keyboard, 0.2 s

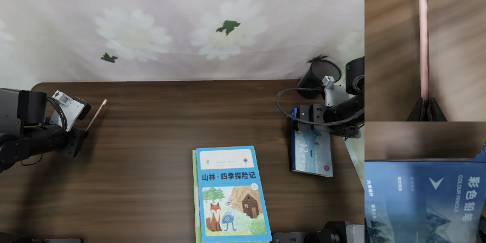R 372 509 243, 3 98 21, 99 0 -13, 97. L -263 513 221, 18 86 48, 92 3 -40, 6. Camera 565, 1 89 45, 100 -1 0

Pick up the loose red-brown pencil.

R> a5 r4 s2 x5 L> d7 r1 s1 i1 x6
